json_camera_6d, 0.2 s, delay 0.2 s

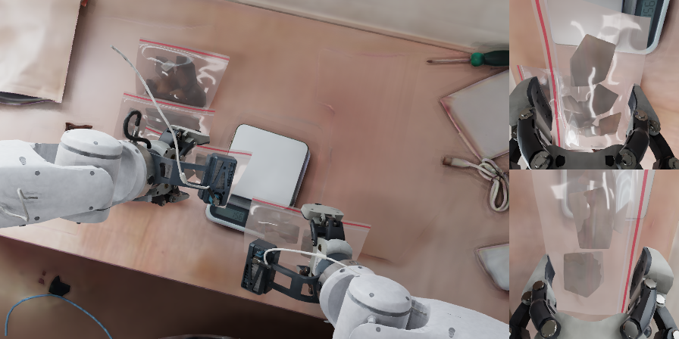R 83 102 977, -22 -33 92, 20 -94 -28, 94. L -97 -7 1003, 45 -6 89, -22 96 18, 92. Camera 1043, 0 -31 -95
{"right": {"position": [0.083, 0.102, 0.977], "rotation": [-0.954, -0.118, -0.275, 0.198, -0.938, -0.284], "gripper": 0.094}, "left": {"position": [-0.097, -0.007, 1.003], "rotation": [0.863, 0.279, -0.422, -0.224, 0.959, 0.176], "gripper": 0.092}}

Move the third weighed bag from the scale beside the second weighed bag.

{"right": {"position": [0.050, 0.057, 0.991], "rotation": [-0.954, -0.120, -0.274, 0.199, -0.938, -0.282], "gripper": 0.053}, "left": {"position": [-0.151, -0.017, 1.008], "rotation": [0.868, 0.256, -0.426, -0.220, 0.967, 0.131], "gripper": 0.052}}
